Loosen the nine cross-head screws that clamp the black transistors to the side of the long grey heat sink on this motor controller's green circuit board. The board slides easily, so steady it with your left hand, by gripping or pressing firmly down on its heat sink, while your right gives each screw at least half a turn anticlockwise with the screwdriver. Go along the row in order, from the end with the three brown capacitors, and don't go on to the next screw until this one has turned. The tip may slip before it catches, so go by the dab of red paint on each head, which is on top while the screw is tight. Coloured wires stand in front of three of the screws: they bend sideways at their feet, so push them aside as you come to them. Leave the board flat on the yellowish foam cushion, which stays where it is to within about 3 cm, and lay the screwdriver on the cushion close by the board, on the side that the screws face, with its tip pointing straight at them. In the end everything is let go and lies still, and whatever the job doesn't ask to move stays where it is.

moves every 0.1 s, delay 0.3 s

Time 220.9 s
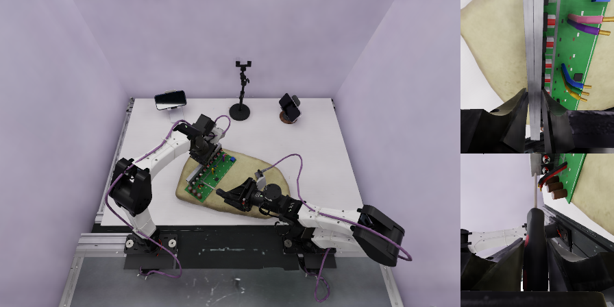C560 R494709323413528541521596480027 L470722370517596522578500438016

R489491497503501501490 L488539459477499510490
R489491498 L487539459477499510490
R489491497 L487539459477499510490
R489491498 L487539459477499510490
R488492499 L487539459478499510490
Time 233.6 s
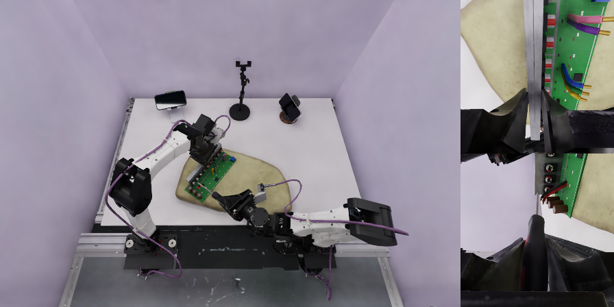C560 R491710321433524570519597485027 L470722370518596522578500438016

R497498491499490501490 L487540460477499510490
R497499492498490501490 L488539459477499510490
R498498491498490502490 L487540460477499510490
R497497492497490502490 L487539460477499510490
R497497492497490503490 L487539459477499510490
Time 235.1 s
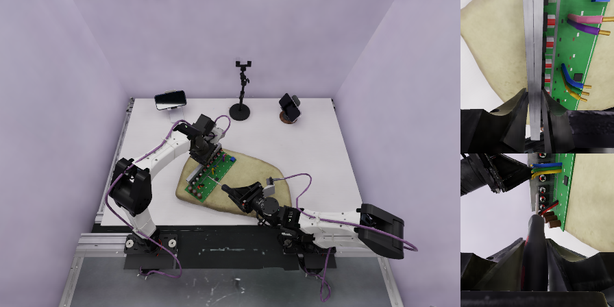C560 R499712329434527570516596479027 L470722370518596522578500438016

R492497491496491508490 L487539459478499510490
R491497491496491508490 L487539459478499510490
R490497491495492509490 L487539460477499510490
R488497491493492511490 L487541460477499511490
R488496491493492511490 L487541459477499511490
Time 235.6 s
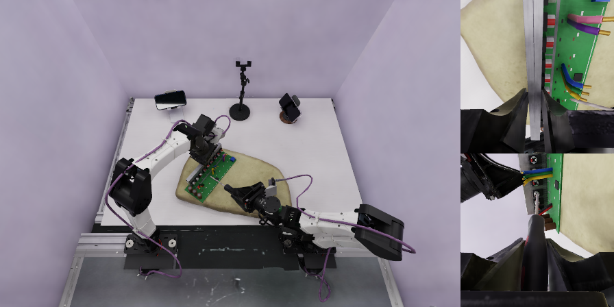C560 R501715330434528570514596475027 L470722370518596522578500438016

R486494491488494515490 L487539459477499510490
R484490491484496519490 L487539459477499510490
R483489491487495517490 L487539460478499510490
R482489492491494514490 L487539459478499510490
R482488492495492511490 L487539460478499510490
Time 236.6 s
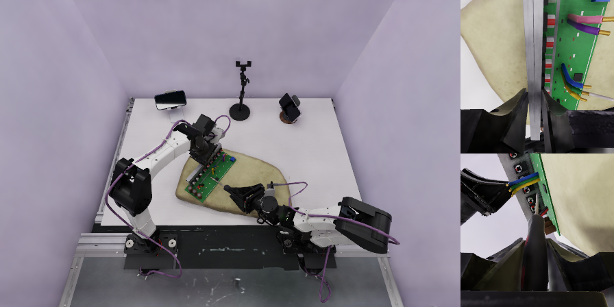C560 R500720332435532569500591459027 L470722370518596522578500438016

R483483491500491508490 L487540460477499510490
R483483491499491507490 L487540460477499510490
R485484492499492507490 L487540460477499510490
R488486493500493506490 L487539460478499510490
R493492494500495503490 L487539460478499510490
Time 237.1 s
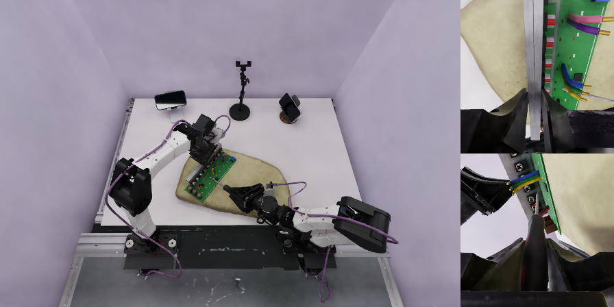C560 R499719331433530568499591458027 L470722370518596522578500438016

R497498496500497501490 L487539460477499510490
R499500498 L487540460477499510490
L487540460477499510490
L487539459477499510490
L487539459478499510490
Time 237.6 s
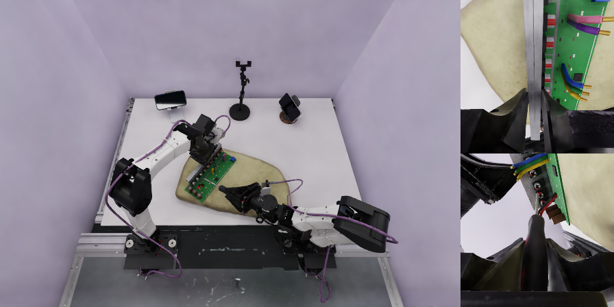C560 R496715330427527563497591458027 L470722370518596522578500438016

R500500501514497490490 L487539460478499510490
R500500500528493481490 L487539460478499510490
R500499500541490472490 L487540460477499511490
R500497501547488467490 L487540460477499511490
R500496501551488464490 L487540460477499510490
R500495501552487463490 L487540459477499510490
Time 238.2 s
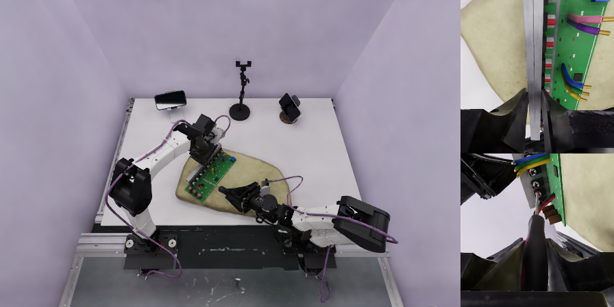C560 R496716329427526563510596473027 L470722370518596522578500438016

R501498501553487462490 L487540459477499510490
R503502501553487461490 L487539459478499510490
R502503502546488466490 L487539459478499510490
R501501503539489472490 L487539460478499510490
R500498503513497493490 L487540460477499511490
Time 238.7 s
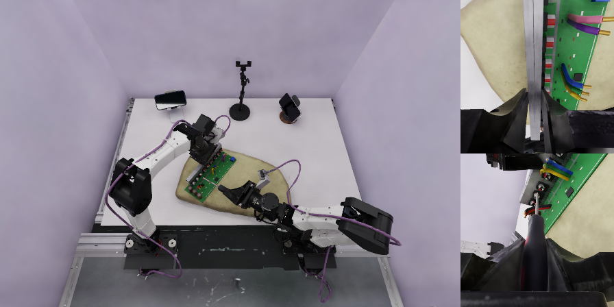C560 R497717331426519564548582531027 L470722370518596522578500438016

R499496501490503510490 L487541460477499511490
R499497500470509523490 L487540460477499510490
R499500499459512530490 L487539459477499510490
R500502500453514533490 L487539459477499510490
R502505500450516534490 L487539459478499510490
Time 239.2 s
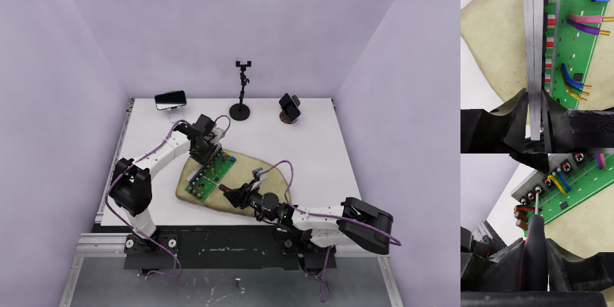C560 R497716331425517563554571545027 L470722370518596522578500438016

R504508502448517534490 L487539459477499510490
R505510503447517533490 L487539460478499510490
R504512504454515528490 L487540460477499511490
R503514505461513522490 L487539460477499510490
R501515505474509513490 L487540460477499510490
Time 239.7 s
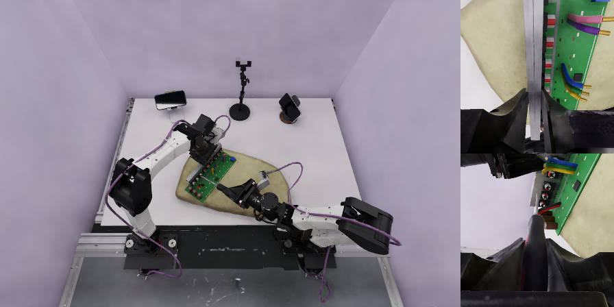C560 R495712330426520565519598491027 L470722370518596522578500438016

R500513506484507507490 L487539459477499510490
R499510506492504502490 L487539459477499510490
R497506506496503501490 L487539459478499510490
R496502506498503501490 L487539459477499510490
R496502506 L487539459477499510490
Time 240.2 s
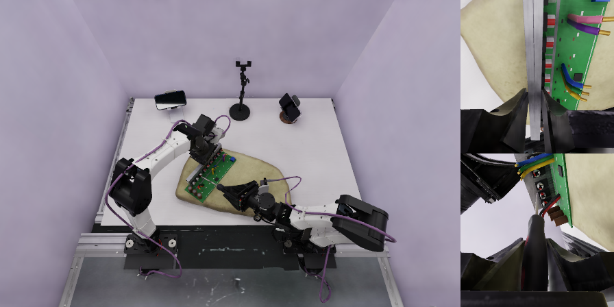C560 R494715331428528564499591459027 L470722370518596522578500438016

R497502507 L487540460477499511490
R497502507 L487539459477499510490
R496502507 L487539459478499510490
R496502507 L487540459477499510490
R496502507 L487539460477499510490
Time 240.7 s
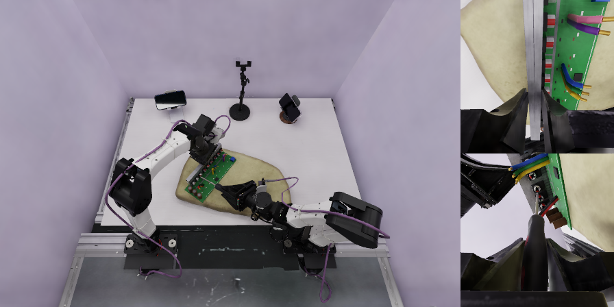C560 R492716332429529564498590457027 L470722370518596522578500438016

R500500500500500500490 L487540460477498511490
L487539459478498510490
R501500500 L487539459477498510490
R502500499 L487539459477498510490
R503500499 L488540459477498510490
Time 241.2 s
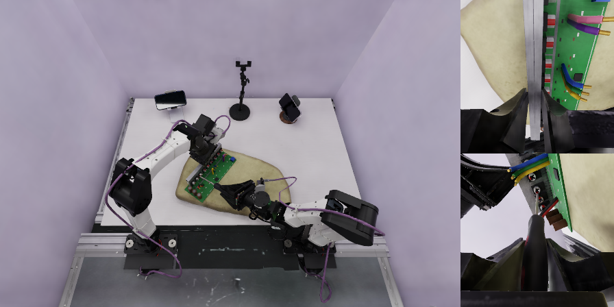C560 R491716333429529564498590457027 L470722370518596522578500438016

R503500498 L488539459477498510490
R504500498 L488539459477498510490
R505499496 L488539459477498510490
R507499493500502500490 L487539459477498510490
R507501493 L487539459477498510490
R510505495501503497490 L487539459477498510490
R513510494502502494490 L487539459477498510490
R513512495502502493490 L488539459477498510490
R515512494505501491490 L488539459477498510490
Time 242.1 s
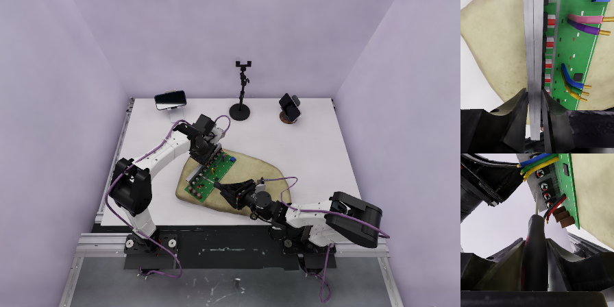C560 R491712332428525565495591459027 L470722370518596522578500438016

R515513493508500488490 L488539459477498510490
R516515492509499487490 L487539459477498510490
R515517495513498484490 L487539459477498510490
R514519499515497482490 L487539459477498510490
R512521501514497483490 L488539459478498510490
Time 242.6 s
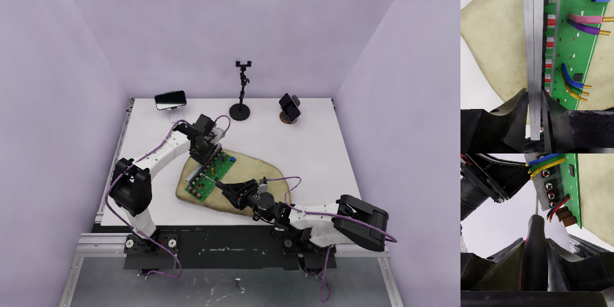C560 R494711332429523566497594465027 L470722370518596522578500438016

R510518500524493476490 L488539459477498510490
R509515499534490470490 L488539459477498510490
R507513497543487464490 L488540459477498510490
R506511496548485461490 L487539459478498510490
R506510497551484460490 L487539459478498510490
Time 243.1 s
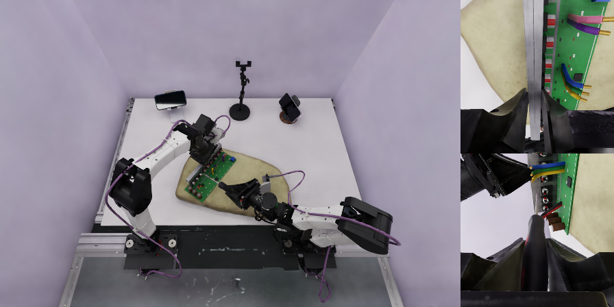C560 R496714332430522567517597486027 L470722370518596522578500438016

R506509497552484459490 L488539459477498510490
R505506498546486465490 L488541459477498511490
R504504498539488471490 L488540459477498511490
R503502498512496491490 L487539459477498510490
R503501498489504509490 L487539459477498510490
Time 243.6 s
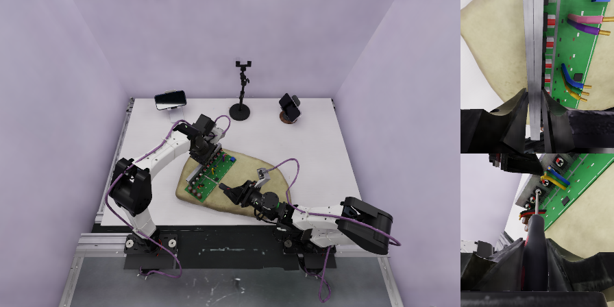C560 R497717332426518565554573541027 L470722370518596522578500438016

R502500497470509523490 L487539459477498510490
R502500497460512531490 L488539459477498510490
R503502498454515534490 L488539459478498510490
R505505499451516535490 L487539459477498510490
R506508500449517534490 L488539459478498510490
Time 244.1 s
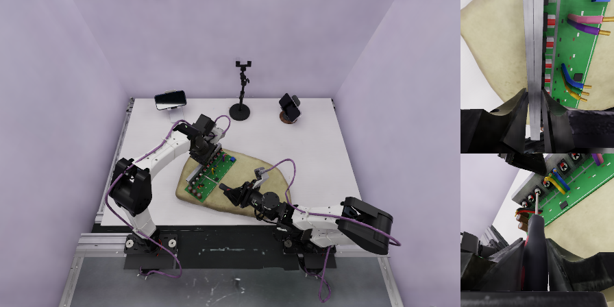C560 R497716332425517564550579537027 L470722370518596522578500438016

R507511500447517534490 L488540459477498510490
R507514502454515528490 L488539459477498510490
R506515504461513523490 L488540459477498510490
R504515504474509513490 L488539459477498510490
R502517504484506506490 L488539459477498510490
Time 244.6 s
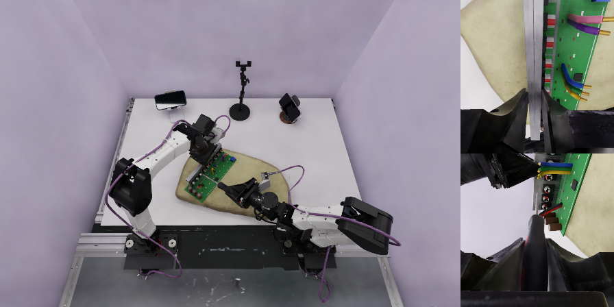C560 R495712331428522566511597480027 L470722370518596522578500438016

R500515504491504501490 L488539459477498510490
R499512504495503500490 L487539459477498510490
R497507504498502500490 L487539459478498510490
R496502505 L487539459477498510490
R495500505 L488539459477498510490
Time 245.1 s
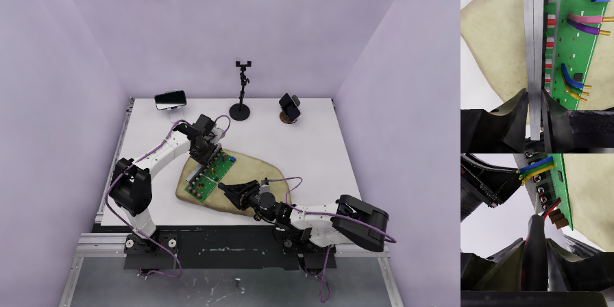C560 R495716332430528565498591459027 L470722370518596522578500438016

R495500505 L488540459477498510490
R495501506 L488539459477498510490
R496502506 L488539459478498510490
R496501506 L487539459477498510490
R496501506 L487539459477498510490
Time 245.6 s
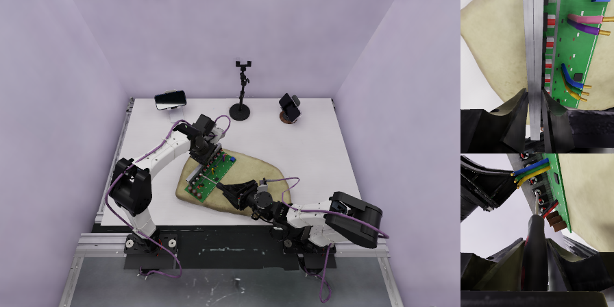C560 R493716333430529565498591458027 L470722370518596522578500438016

R500500500500500500490 L488540459477498510490
L488540459477498510490
R501500500 L488539459477498510490
L488539459477498510490
R500501502503499498490 L488539459477498510490
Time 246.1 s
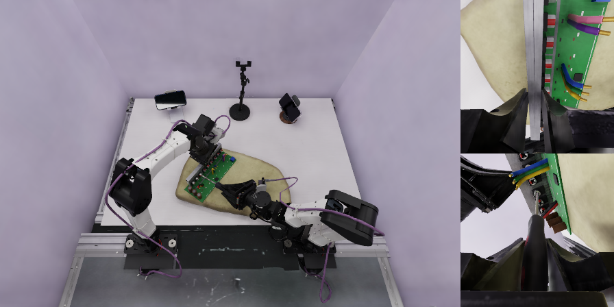C560 R492717334430528565498591458027 L470722370518596522578500438016

R499502504506498495490 L488539459477498510490
R499501504521494485490 L488539459477498510490
R501500502535490475490 L488539459477498510490
R502500499546486467490 L488539459477498510490
R504499498552484462490 L488539459477498510490
R505499498555484460490 L487539458477498510490
R504499499556483459490 L487539458477498510490
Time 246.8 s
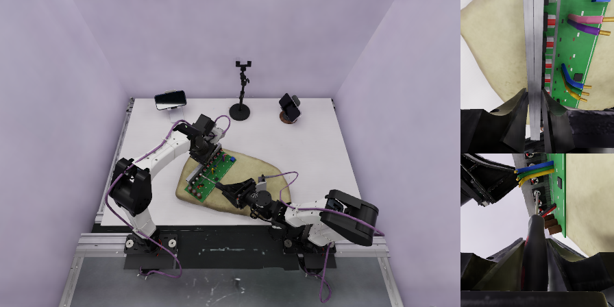C560 R493717334429525566516597480027 L470722370517596522578500438016

R502500500557483459490 L487539458477498510490
R500500501557483459490 L488539459477498510490
R498498501558482460490 L488539459477498510490
R498498502558482460490 L488539459477498510490
R498498502558483459490 L488539459477498510490
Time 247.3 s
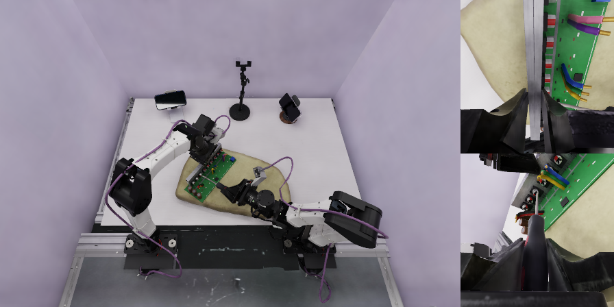C560 R494719334425519564554573542027 L470722370517596522578500438016

R498498502558483459490 L488539459477498510490
R499498502559483459490 L488539459477498510490
R499498502558483459490 L487539459477498510490
R498498502558482459490 L488539459477498510490
R498498501558482459490 L488539459477498510490
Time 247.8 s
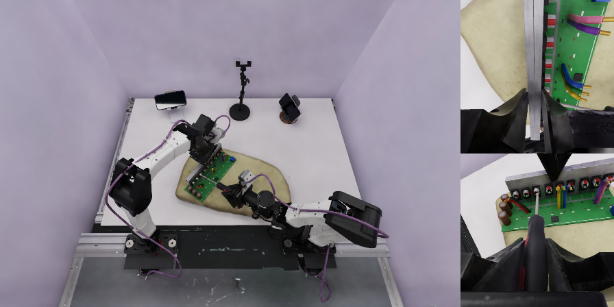C560 R495719336420516557558503581027 L470722370517596522578500438016

R498498502558482458490 L488539459477498510490
R498499501558483458490 L487539458477498510490
R497499501558483458490 L487539458477498510490
R498499502557483458490 L488539458477498510490
R496500502557482458490 L488539459477498510490
